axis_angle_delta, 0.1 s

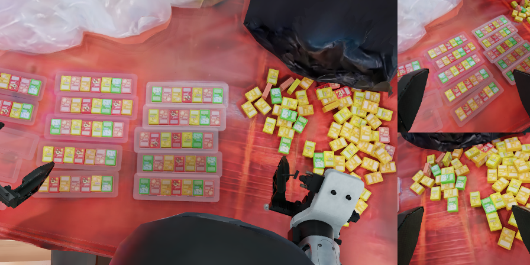R 247 -102 82, 82 11 -56, -2 -98 -21, 82. L 152 276 180, 74 -32 -59, -36 -93 5, 82. Camera 103 27 799, 21 6 -98, 29 -96 0

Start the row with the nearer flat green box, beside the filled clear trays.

right position: 1.4 2.2 -2.7; rotation: -0.30 0.93 0.20 9.9
